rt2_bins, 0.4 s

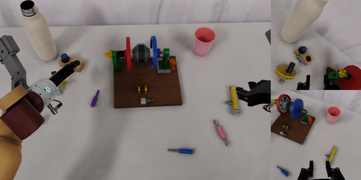R 500 -234 200, 61 26 -74, 39 -92 0, 27. L 640 202 114, 79 -19 -59, 22 -80 55, 31. Camera 172 42 774, 51 -3 -86, -6 -100 0

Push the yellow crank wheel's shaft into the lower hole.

0 128 128 128 128 128 128 156 127 147 120 177 146 118 140
